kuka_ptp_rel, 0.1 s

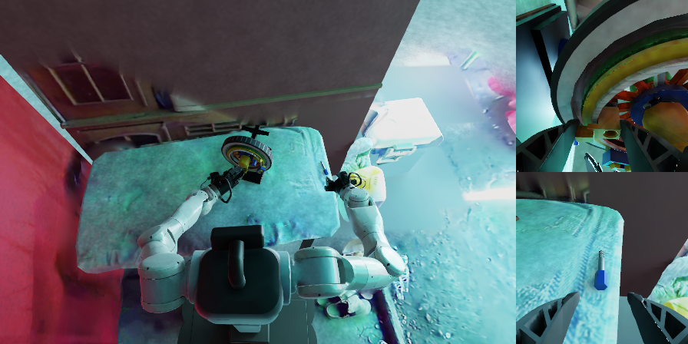R joints 98 32 -115 -72 54 9 12, 515 -424 52, 81 17 -57, 20 -98 0, 51. L joints 53 -68 -23 -48 -129 21 -35, 554 -11 95, 63 -78 2, 1 4 100, 39. Camera -169 -33 1320, 50 -3 -86, -5 -100 0

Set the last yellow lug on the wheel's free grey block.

R: GRIP(50.7)
L: PTP_REL {A1 -0.19, A2 -0.36, A3 0.04, A4 0.59, A5 0.07, A6 0.18, A7 -0.19}
L: GRIP(25.5)
